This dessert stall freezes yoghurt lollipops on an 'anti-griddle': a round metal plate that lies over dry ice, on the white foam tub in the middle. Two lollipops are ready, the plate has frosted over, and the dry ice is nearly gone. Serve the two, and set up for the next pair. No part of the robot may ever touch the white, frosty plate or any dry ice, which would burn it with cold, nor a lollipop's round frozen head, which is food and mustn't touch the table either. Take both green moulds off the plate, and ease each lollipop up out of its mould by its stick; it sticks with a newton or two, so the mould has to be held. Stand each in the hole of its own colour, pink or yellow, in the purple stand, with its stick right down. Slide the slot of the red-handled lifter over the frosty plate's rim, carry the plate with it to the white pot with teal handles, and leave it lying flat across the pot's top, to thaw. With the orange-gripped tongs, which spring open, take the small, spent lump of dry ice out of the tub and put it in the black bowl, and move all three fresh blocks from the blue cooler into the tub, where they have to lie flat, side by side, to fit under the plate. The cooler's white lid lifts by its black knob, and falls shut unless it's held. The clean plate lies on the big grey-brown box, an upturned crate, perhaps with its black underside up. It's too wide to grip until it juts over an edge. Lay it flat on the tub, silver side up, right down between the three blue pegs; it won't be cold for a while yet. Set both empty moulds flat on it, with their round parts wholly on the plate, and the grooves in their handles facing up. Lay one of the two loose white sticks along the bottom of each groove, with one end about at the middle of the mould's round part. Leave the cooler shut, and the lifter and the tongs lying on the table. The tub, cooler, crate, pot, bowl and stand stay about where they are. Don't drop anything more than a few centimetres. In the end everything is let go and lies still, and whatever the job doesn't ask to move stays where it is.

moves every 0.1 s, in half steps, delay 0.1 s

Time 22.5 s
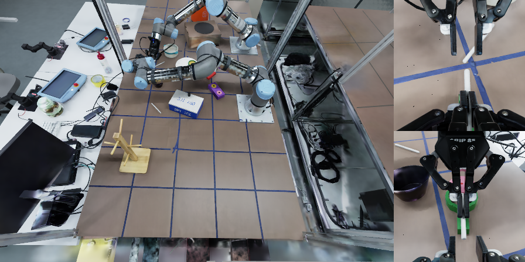C562 R416738531480562424403501526027 L413743518519571568596499474007

R505482516 L498470500
R502488508 L498474500
R502492504 L498478500
R500494502 L498480500
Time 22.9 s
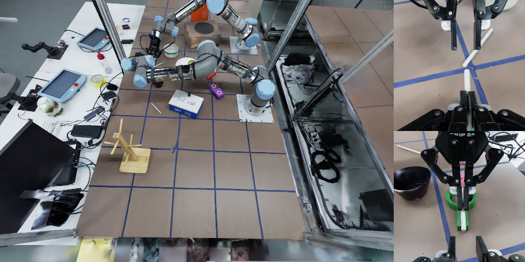C562 R417736533480562424403501526027 L413740518519571568596500474007

R500496500 L498482500
L498484500
L498486500
L498486500
